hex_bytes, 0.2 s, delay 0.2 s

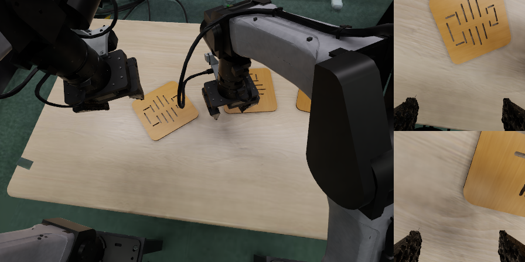R 49 503 284, -1 100 -5, 96 2 28, 65. L -158 364 238, 13 98 17, 97 -16 18, 71. Camera 547, -5 91 42, 100 5 0

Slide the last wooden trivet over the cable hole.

7918DB8547F07DC8AF4F07A18658F982C7A679B4DF
